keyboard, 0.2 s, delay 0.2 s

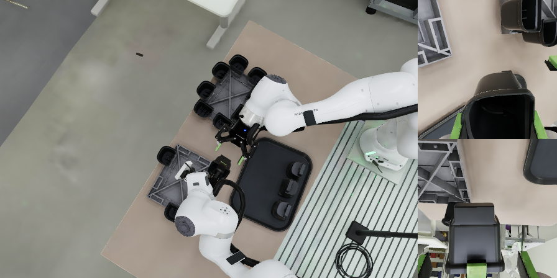R 69 1328 243, -44 66 -61, 85 8 -52, 88. L 39 1345 193, 31 75 58, 44 -66 61, 63. Camera 1528, 0 97 23, 100 0 0

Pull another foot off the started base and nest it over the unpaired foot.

R> a6 f7 s6 x40 L> d1 f1 x41
